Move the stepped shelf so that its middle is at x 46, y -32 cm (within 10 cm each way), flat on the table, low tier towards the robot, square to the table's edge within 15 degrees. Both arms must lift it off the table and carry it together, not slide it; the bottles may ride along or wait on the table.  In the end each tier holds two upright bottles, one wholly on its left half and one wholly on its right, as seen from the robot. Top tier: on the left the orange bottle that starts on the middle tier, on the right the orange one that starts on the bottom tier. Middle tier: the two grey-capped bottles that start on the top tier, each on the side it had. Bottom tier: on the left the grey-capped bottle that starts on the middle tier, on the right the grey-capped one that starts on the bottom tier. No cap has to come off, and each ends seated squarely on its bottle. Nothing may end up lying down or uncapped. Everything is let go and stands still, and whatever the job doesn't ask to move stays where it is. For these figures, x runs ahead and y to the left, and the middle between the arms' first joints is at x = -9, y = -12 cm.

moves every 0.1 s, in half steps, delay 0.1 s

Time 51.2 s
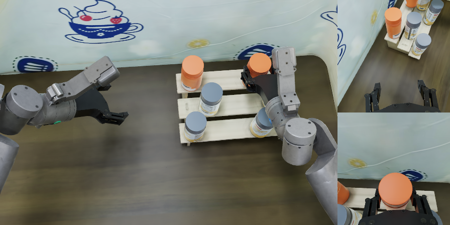C571 R553742366484550585598500518052e608723243 L473729338557574536553500415072e404698245

R507504513
R503508508
R501512506
R504514504
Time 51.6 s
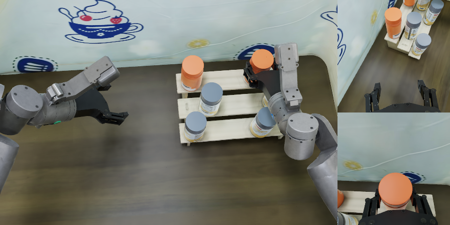C571 R555744368485550585598500518052e608722245 L473729338557574536553500415072e404698245

R504514504
R503514506
R502510504
R500504502500502500505
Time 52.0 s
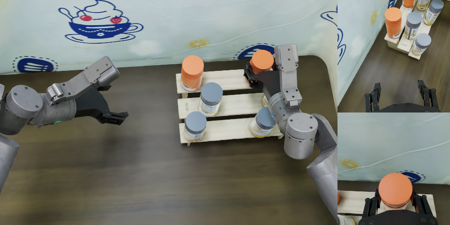C571 R555746369485550585598500518052e608722245 L473729338557574536553500415072e404698245

hold
R498502500500500500515
R500502498500500500515
R500502498500500500511
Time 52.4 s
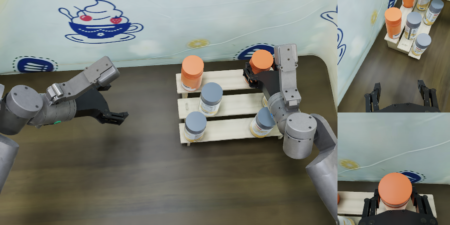C571 R555746370485550585599500517060e607722245 L473729338557574536553500415072e404698245

hold
hold
hold
R501490486
R504478474
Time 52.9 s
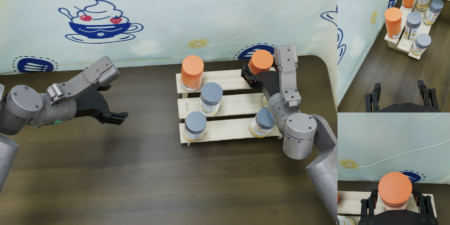C571 R555746369485550585598500517066e608722244 L473729338557574536553500415072e404698245

R510462457
R511450445
R509440445
R509436447
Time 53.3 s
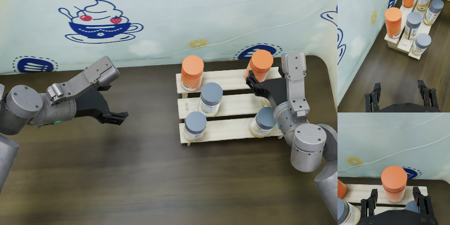C571 R557738360485551585599500517066e611722239 L473729338557574536553500415072e404698245

R510436457
R507440463
R504464480
R501486494
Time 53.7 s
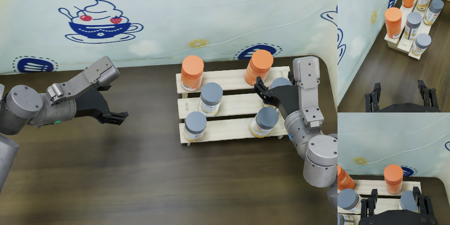C571 R558726352485550585598500517066e612722235 L473729338557574536553500415072e404698245

hold
hold
hold
hold
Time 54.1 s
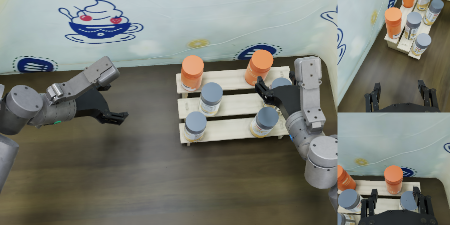C571 R558725351485550585598500517066e612722235 L473729338557574536553500415072e404698245

hold
hold
hold
hold
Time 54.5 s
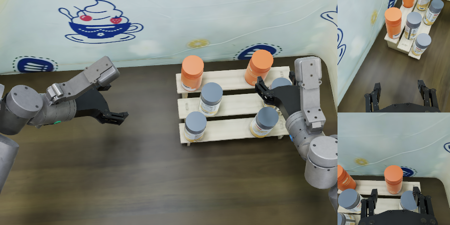C571 R558725351485550585598500517066e612722235 L473729338557574536553500415072e404698245

hold
hold
hold
hold
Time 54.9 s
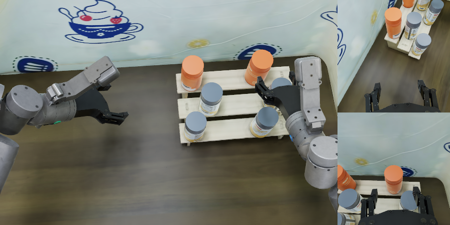C571 R558725351485550585598500517066e612722235 L473729338557574536553500415072e404698245

done
